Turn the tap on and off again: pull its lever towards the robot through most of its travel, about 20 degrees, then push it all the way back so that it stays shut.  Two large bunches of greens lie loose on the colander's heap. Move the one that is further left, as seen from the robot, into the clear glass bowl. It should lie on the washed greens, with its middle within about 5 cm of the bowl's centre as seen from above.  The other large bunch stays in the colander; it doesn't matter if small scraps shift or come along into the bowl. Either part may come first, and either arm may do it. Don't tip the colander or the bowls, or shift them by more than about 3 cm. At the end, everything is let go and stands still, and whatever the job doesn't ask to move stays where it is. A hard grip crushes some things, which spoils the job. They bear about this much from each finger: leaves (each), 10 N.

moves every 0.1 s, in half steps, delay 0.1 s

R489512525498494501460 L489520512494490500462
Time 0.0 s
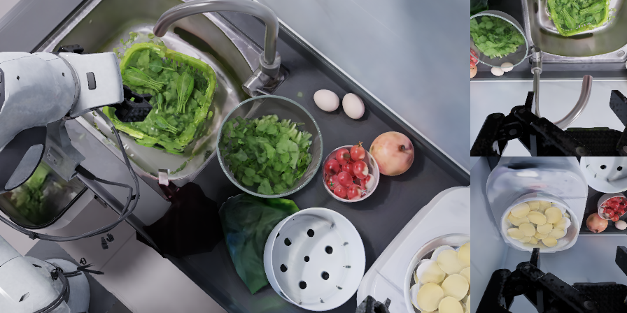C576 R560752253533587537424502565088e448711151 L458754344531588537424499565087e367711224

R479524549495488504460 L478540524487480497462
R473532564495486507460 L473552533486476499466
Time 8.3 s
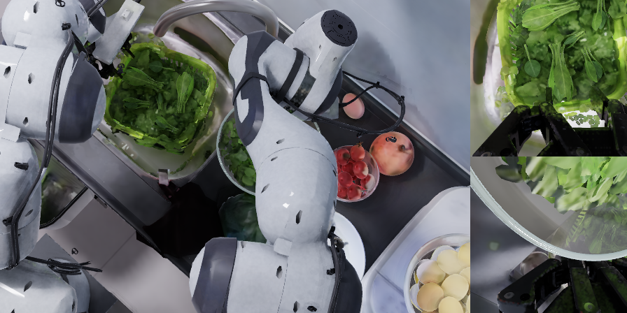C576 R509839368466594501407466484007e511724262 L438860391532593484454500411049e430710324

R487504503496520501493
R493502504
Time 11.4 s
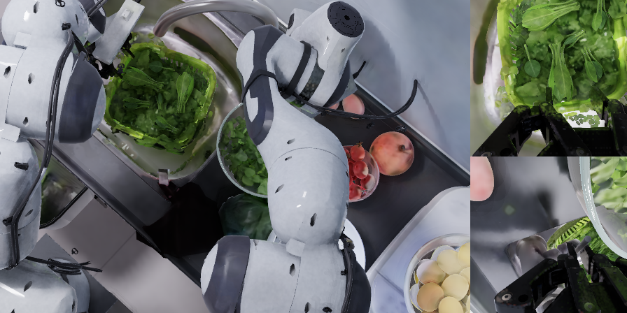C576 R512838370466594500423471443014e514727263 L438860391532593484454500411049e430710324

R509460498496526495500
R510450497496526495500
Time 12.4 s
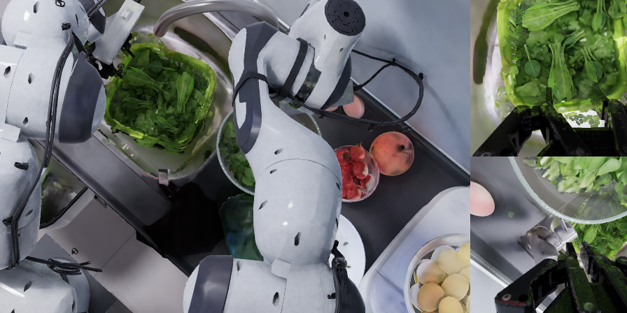C576 R514820370472596508408475471013e510714255 L438860391532593484454500411049e430710324

hold
hold
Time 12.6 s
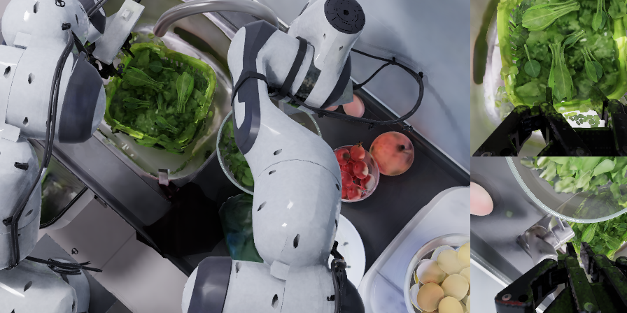C576 R513820370472596507408475471013e509714255 L438860391532593484454500411049e430710324

hold
hold
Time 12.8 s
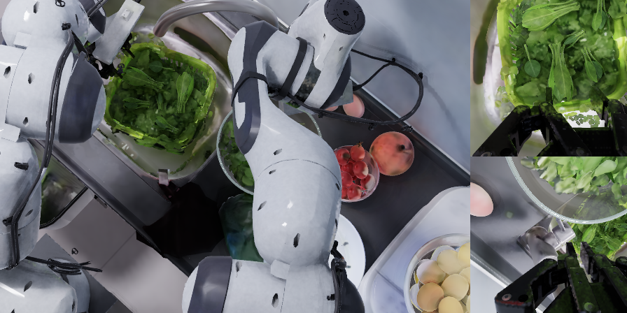C576 R513820370472596507408475471013e510714255 L438860391532593484454500411049e430710324

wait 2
R510480481500504497540 L516520497499496498500
R520462462502506496540 L532542494499490498500
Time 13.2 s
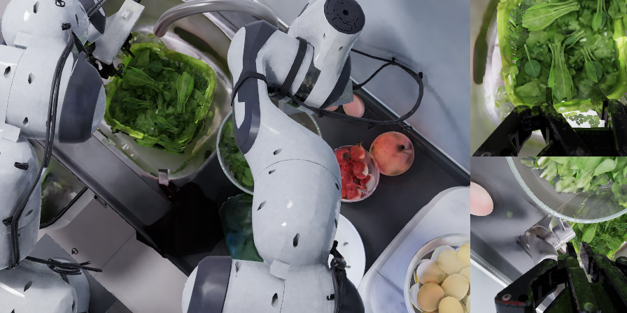C576 R514820370472596507407475472015e509713254 L439860391532593484455500411049e430711324

R524448448503508495540 L536558496501490502500
R522452448503508495540 L531556500503492503500
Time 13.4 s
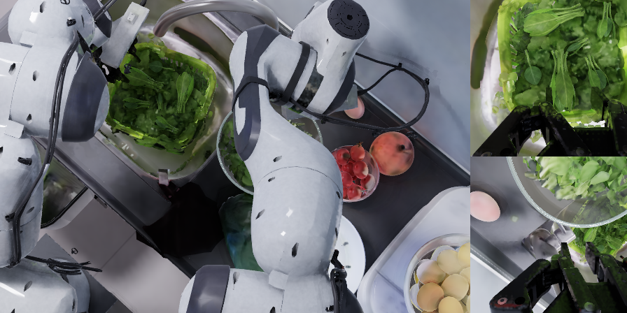C576 R516815365474596509406477474030e509709251 L442865390533593484458500409049e432713326

R520462452503508495540 L523540499
R521460454503508495540 L514534498
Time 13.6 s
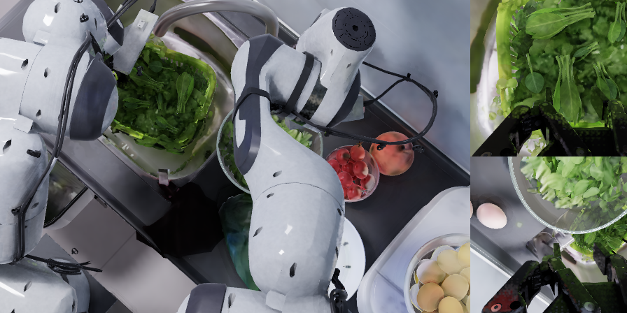C576 R519810360476596511405479477048e507703245 L445870389533593486460500408049e434716327

R523456452505508493535 L510532499
R523456452505508493526 L510532499
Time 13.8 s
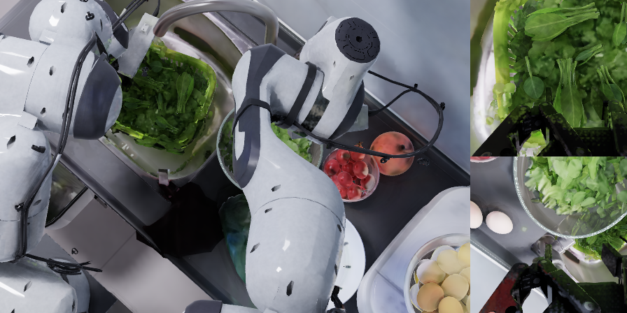C576 R521805356478597513404481479066e506699239 L447873389533593486460500408049e434718329

R520458452503508495517 L507522502
R523458452502508493508 L503512503
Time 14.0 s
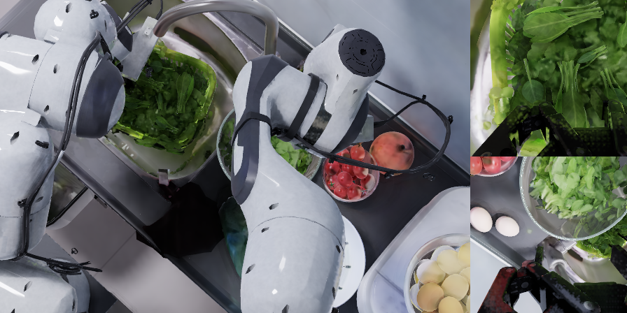C576 R523800351481597515403483482084e505695234 L448876388533593486460500408049e435720330

R523456452502508493500 L501504504500500500477
R521458451502508493500 L500502503500500500477
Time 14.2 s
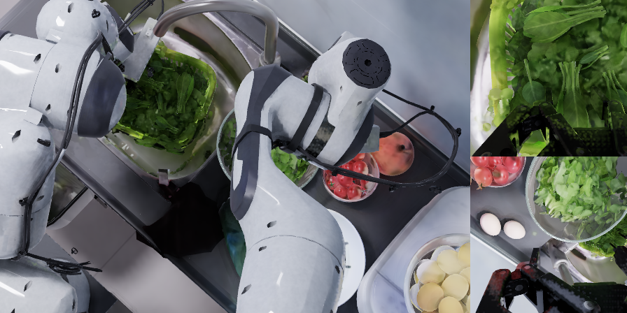C576 R526795347483597516402486485088e503692228 L448877389533593486461500408047e435721330

R523458452503508495500 L500502503500500500481
R524458454503508495500 L500502503500500500491
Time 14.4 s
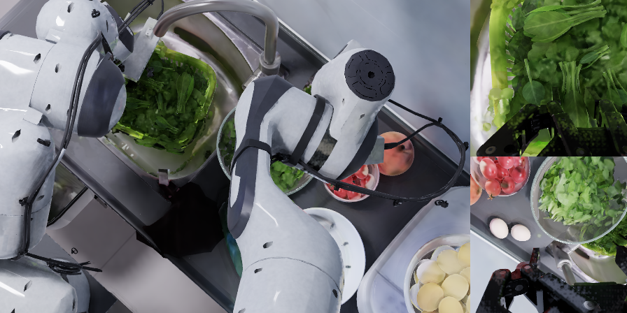C576 R528791342486597518401488488088e501689222 L448877389533593486461500408031e435721330

R523458452503508495500
R521458451502508493500
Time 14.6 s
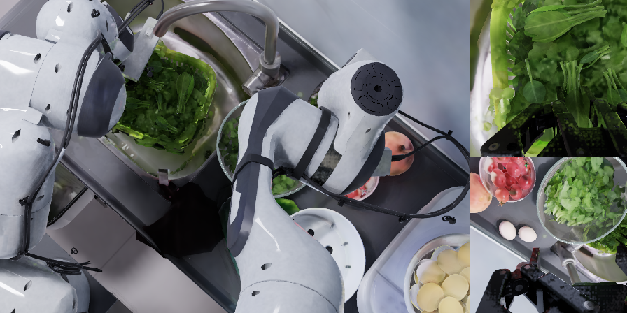C576 R531786337488597520401489491088e499687217 L448877389533593486461500408026e435721330

R521458451502508493500 L493478498
R523458452502508493500 L488454495
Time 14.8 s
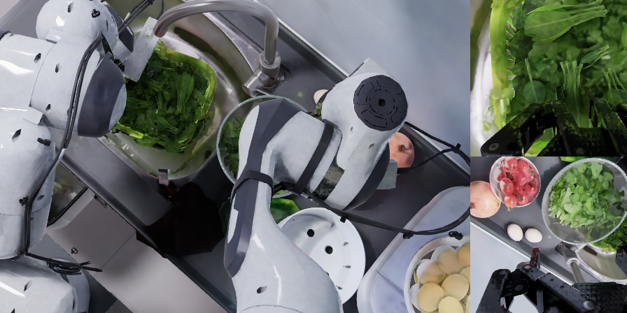C576 R533781333490597521401492494088e497686211 L448877389533593486461500408026e435720330

R523458452502508493500 L480436488
R524458451502508493500 L479436484
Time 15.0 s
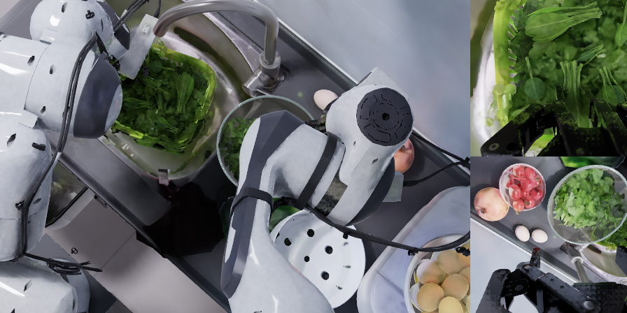C576 R535776328493597523400494497088e495685205 L446872389533593486461500408026e434717328

R521458451502508493500 L473446481
R521458451503508495500 L469446479
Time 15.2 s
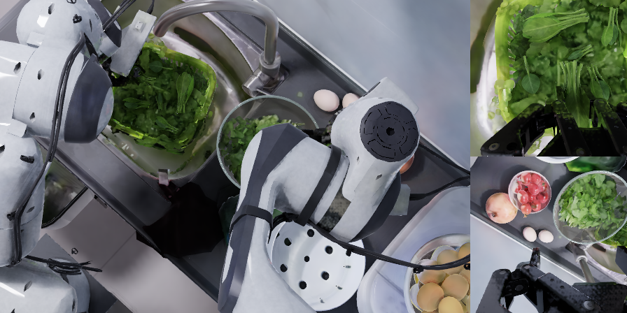C576 R538772323496597524400496500088e493684200 L444866387533593486461500408026e432712325

R523460452503508495500 L465444474
R524458451502508493500 L465446474
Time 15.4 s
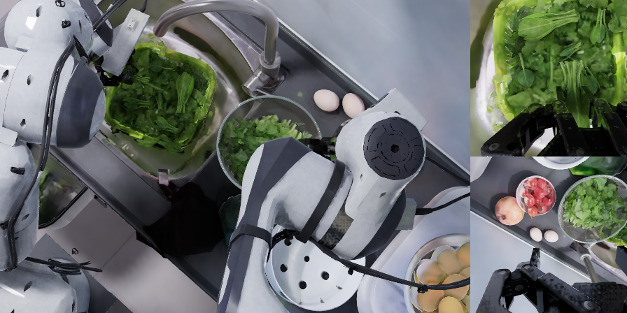C576 R540767319498597526400498503088e491684194 L441860386533593486461500408026e430708321

R523458452502508493500 L465448474
R520458452500508494500 L465448474
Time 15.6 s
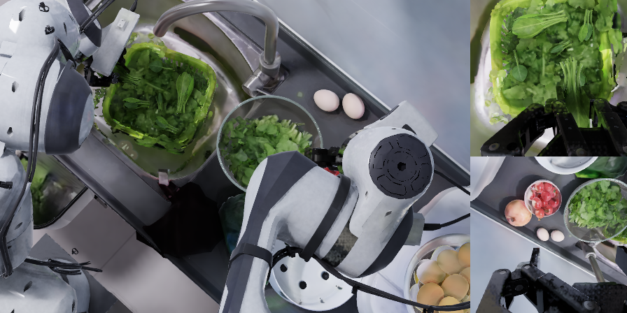C576 R543762314501596527400500506088e489684190 L437855383533593486461500408026e427704317

R524460451500508494500 L467446473
R524458454502508493500 L467446473
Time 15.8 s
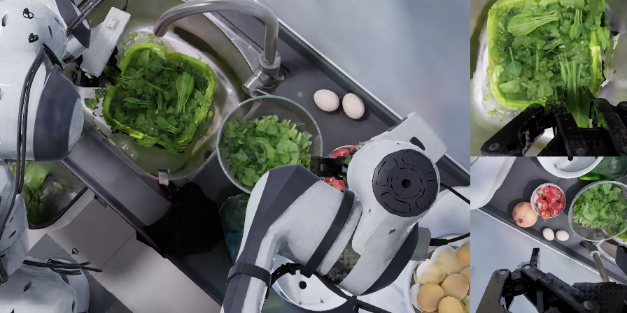C576 R545757309504596528400501509088e486684185 L433850381533593486461500408026e425700313

R512476471502504496500 L481468484
R501496489 L494490492
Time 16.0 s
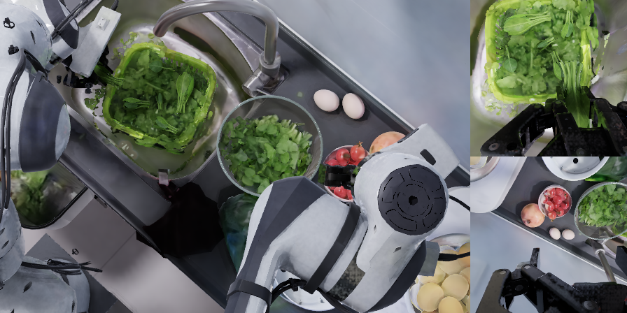C576 R547753305506596529401503512088e485685182 L430845379533593486461500408026e422697309

R501508502 L503504497
R503504503
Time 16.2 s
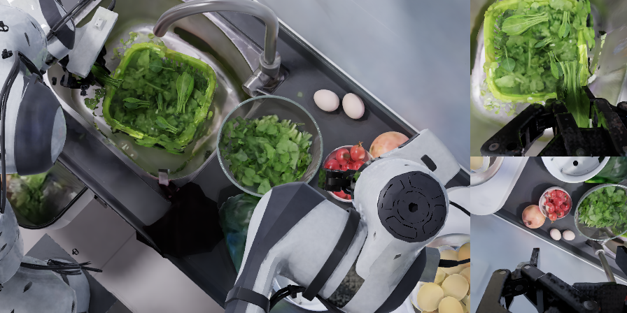C576 R547753304506596528401503512088e484685181 L430844378533593486460500408026e421696308

hold
hold
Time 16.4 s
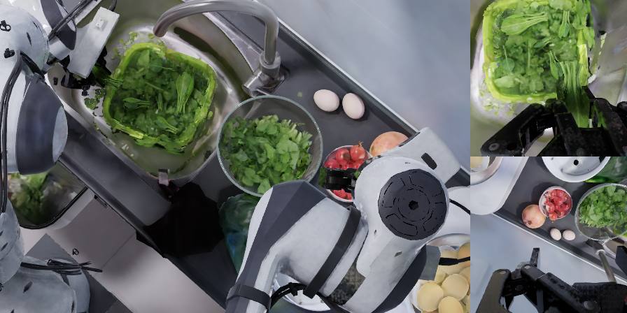C576 R547753305506596528401503512088e484685181 L430845378533593486460500408026e422696309

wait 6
L516486481
L530470461
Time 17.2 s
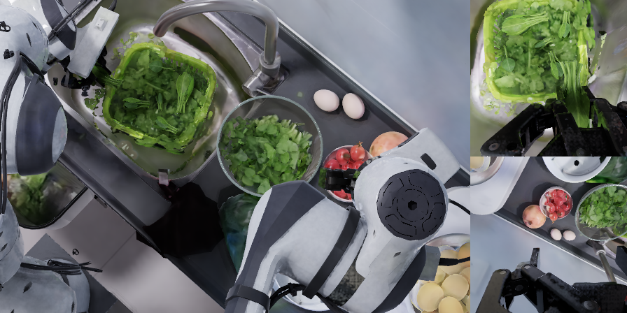C576 R547753304507596528401503512088e484685181 L430844378533593486461500408026e422695307

L538460449
L534462450
